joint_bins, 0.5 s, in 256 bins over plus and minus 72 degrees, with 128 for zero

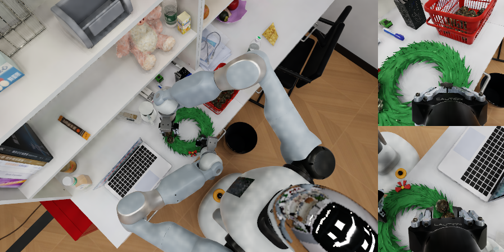R joints -135 -81 66 80 53 5 -48, 465 -4 109, -16 20 -97, 77 64 0, 46. L joints -2 -72 83 -113 -95 21 -59, 360 -136 39, 47 -40 -79, -78 -61 -15, 0. Camera 223 118 1227, 18 -20 -96, -73 -68 0

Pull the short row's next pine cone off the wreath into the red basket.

127 128 128 128 127 128 129 115 128 128 128 128 128 128 128 0
